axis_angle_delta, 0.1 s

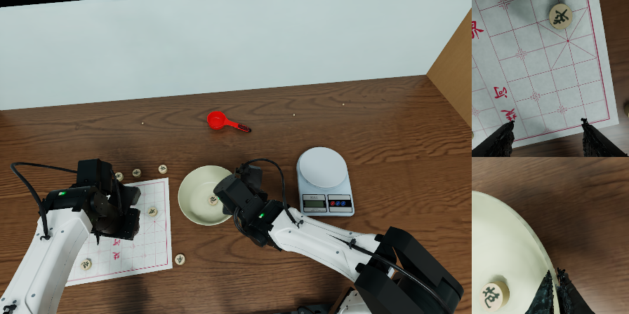R 321 -39 98, 66 10 -74, -13 -96 -25, 6. L 252 247 121, 13 -1 -99, -24 -97 -2, 39. Camera 23 -15 813, 50 -3 -87, -10 -99 -2

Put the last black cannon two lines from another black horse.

right position: 0.0 0.0 0.0; rotation: 0.28 -0.83 0.49 0.1; gripper: 0.0
left position: 1.8 -3.7 1.8; rotation: -0.84 -0.36 -0.42 3.1; gripper: 4.0
